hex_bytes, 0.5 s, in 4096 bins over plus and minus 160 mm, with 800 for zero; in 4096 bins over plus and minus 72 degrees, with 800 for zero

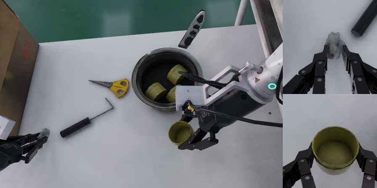R 10 607 187, -57 81 -10, 2 14 99, 61. L -413 660 215, 24 80 55, 90 3 -44, 23. Camera 701, -14 88 46, 99 15 0

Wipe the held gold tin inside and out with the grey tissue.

8008008008008008007CEAA2D6789C60982A9AFD69
